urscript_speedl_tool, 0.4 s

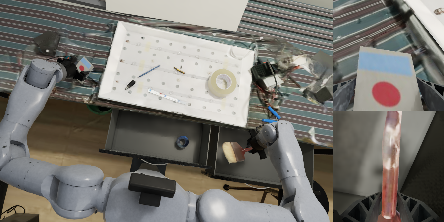R 502 1024 -1, -3 95 -30, 20 -28 -94, 17. L -320 972 382, 34 82 47, 81 0 -59, 70. Camera 1015, 8 98 18, 100 -8 0

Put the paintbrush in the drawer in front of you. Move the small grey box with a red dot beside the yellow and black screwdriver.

speedl(in_tool([-0.239, -0.133, -0.066, 0.15, 0.28, 0.22]), a=5) # right
rq_move(255) # right
speedl(in_tool([0.022, 0.010, -0.001, -0.04, 0.02, -0.03]), a=5) # left
rq_move(160) # left
